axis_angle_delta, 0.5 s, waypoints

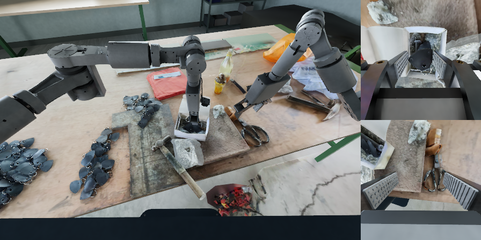R 482 -265 154, 16 7 -98, 38 -93 0, 81. L 494 -65 119, 12 -11 -99, -98 14 -14, 50. Base. Head 0 50. Camera 61 0 621, 64 0 -77, -1 -100 0

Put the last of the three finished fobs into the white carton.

right position: 0.0 0.0 0.0
left position: -0.5 -0.7 -0.9; rotation: -0.50 0.03 0.87 1.0; gripper: 4.6
base: 0.0 0.0 0.0
head: 0.0 -0.1
